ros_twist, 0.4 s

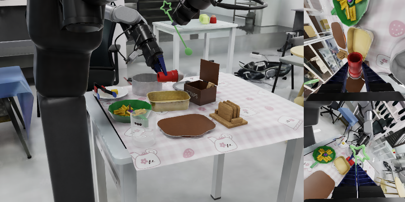R 338 -35 346, -15 83 -53, 65 49 58, 4. L 364 98 114, 14 -66 -74, 9 75 -66, 42. Camera -142 -1011 495, 35 86 -37, 93 -38 -1

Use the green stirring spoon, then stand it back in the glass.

right_twist: {linear: {x: 0.000, y: 0.000, z: 0.000}, angular: {x: 0.00, y: 0.00, z: 0.00}}
right_gripper: {position: 0.000}
left_twist: {linear: {x: -0.062, y: 0.289, z: -0.025}, angular: {x: 1.19, y: -0.65, z: -1.15}}
left_gripper: {position: 0.000}
